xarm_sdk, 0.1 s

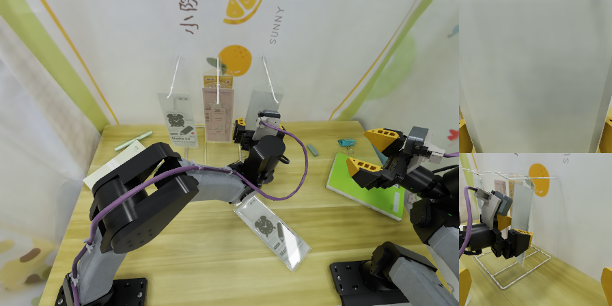R 245 -283 237, 71 70 1, 70 -71 4, 93. L 397 -75 160, 99 -11 -6, -12 -99 -11, 84. Camera -13 54 620, 56 -7 -83, -7 -100 3
right.set_servo_cartesian([244.5, -283.1, 237.5, 71.9, -87.9, 152.6])
right.set_gripper_position(847)
left.set_servo_cartesian([397.2, -74.9, 160.0, -121.0, -82.8, -65.5])
left.set_gripper_position(767)

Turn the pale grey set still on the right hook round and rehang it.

right.set_servo_cartesian([243.6, -282.9, 232.4, -38.1, -89.9, 263.1])
right.set_gripper_position(850)
left.set_servo_cartesian([380.3, -75.8, 169.1, -125.6, -82.0, -62.3])
left.set_gripper_position(601)
